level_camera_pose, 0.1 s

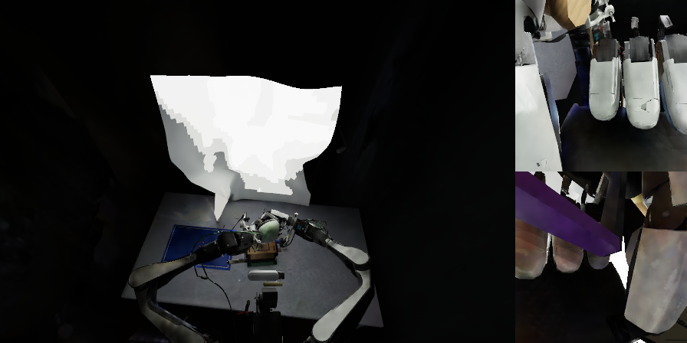R 21 998 469, -76 -34 -55, 59 -1 -81, 23, tips 43 96 69, 47 47 75, 26 76 6, 41 75 -7, 54 72 -21. L 25 910 474, -4 93 35, 99 0 13, 18, tips 43 -93 68, 44 -48 68, 25 -71 7, 30 -78 -18, 50 -69 -22. Camera 1209, 0 77 64, 100 -1 0
R505749367424466445559499419023t500500500i500500500m500500500r500500500l500500500 L506728368496593535599500513018t500500500i500500500m500500500r500500500l500500500

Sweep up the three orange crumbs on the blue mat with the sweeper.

R505749367424466445559499419044t500504501i500497501 L506728368496593535599500513000
